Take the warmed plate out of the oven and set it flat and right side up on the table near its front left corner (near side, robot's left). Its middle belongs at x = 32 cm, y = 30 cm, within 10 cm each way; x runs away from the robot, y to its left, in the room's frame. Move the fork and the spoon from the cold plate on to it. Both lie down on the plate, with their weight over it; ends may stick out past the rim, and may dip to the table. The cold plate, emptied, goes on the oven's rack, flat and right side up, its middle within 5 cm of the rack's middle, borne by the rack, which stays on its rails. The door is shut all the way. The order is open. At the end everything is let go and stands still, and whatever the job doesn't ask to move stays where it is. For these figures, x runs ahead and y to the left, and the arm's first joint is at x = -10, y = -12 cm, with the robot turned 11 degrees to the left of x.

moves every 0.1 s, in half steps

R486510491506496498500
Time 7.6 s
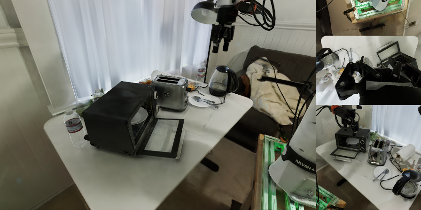C531 R566542423500600490428493431088e633465331

R471520479510494496500
R436544457522486491490
R411564438534480489490
R388580417543476486483
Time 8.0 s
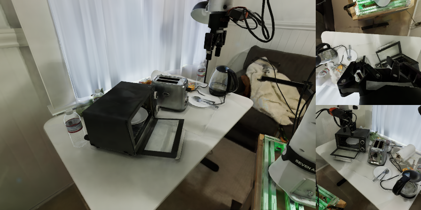C531 R556548418505600499434503425077e631465330

R382586405549472484492
R382588403551472486485
R384586405551470486492
R384586411549470486484
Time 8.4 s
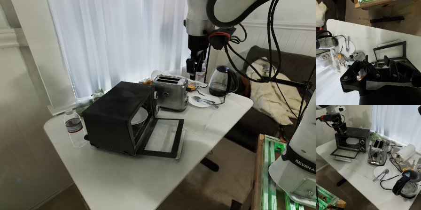C531 R536561402512596525448528419060e627465327

R378590417549472486492
R371592419547472486485
R365594420545472486492
R359596420543468486484
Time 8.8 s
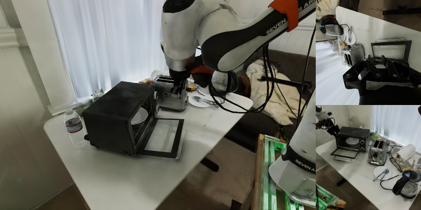C531 R520574388513584552465553423043e614465331

R349596420544468488492
R351604436546458488486
R354612448548448490493
R375616477546438492489
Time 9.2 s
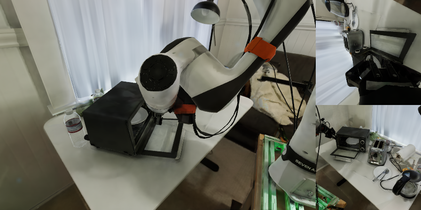C531 R500589378500568573488573433027e593469342

R396616498544432496495
R423606525540426498494
R444596542536422501500
R470582555530422501500
